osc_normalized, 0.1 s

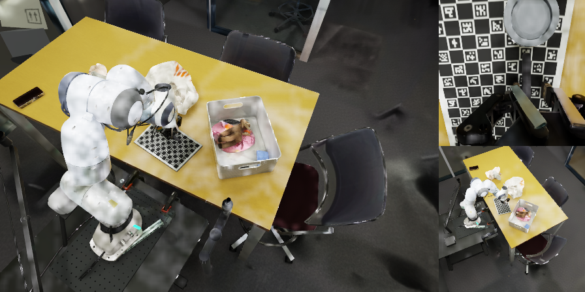R 480 100 25, 0 1 -100, 99 -11 0, 36. Camera -62 -489 1123, 47 26 -84, 52 -86 2

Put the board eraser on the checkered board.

[-0.003, -0.001, 0.016, 0.000, 0.000, 0.000, 0.12]
